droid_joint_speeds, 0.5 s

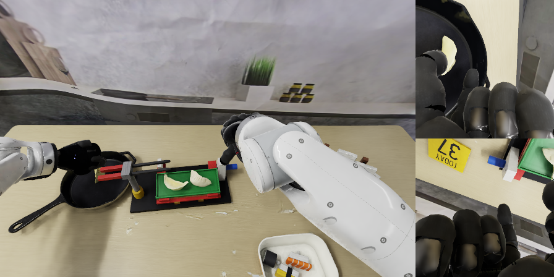R joints -54 -62 42 -104 -67 28 53, 519 -65 196, -4 26 -96, -98 20 9, 45, tips -50 -135 188, -32 -189 190, -26 -129 97, -21 -133 86, 2 -125 79. L joints 44 -47 -36 -46 123 -22 43, 597 360 64, 36 27 -89, 60 -80 0, 33, tips -39 128 201, -18 165 196, -20 121 110, -9 124 99, -1 121 84. Camera 163 -12 615, 70 1 -72, 0 -100 -1

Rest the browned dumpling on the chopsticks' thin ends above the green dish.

[0.01, 0.21, 0.07, -0.08, -0.02, -0.02, 0.15, 0.53, 0.000, 0.000, 0.000, 0.000, 0.000, 0.000, 0.000, 0.000, 0.000, 0.000, 0.000, 0.000, 0.000, 0.000, 0.000, 0.00, 0.00, 0.00, 0.00, 0.00, 0.00, 0.00, 0.62, 0.000, 0.000, 0.000, 0.000, 0.000, 0.000, 0.000, 0.000, 0.000, 0.000, 0.000, 0.000, 0.000, 0.000, 0.000]
